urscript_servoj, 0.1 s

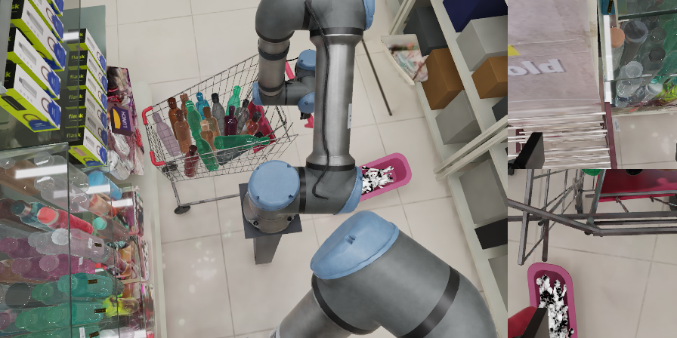R joints -187 -146 -121 -3 91 -110, -193 -698 -243, 1 1 -100, 20 -98 -1, 87. L joints -46 -53 -110 -85 71 41, 371 303 436, 48 0 -88, -3 -100 -2, 88. Camera 78 -1 1015, -5 -35 -94, -99 13 0
servoj([-3.2702, -2.5550, -2.1130, -0.0581, 1.5805, -1.9150]) # right
rq_move(0) # right
servoj([-0.8015, -0.9223, -1.9245, -1.4841, 1.2369, 0.7207]) # left
rq_move(0) # left

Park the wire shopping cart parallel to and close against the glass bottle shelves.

servoj([-3.2850, -2.5557, -2.0894, -0.0755, 1.5782, -1.9384]) # right
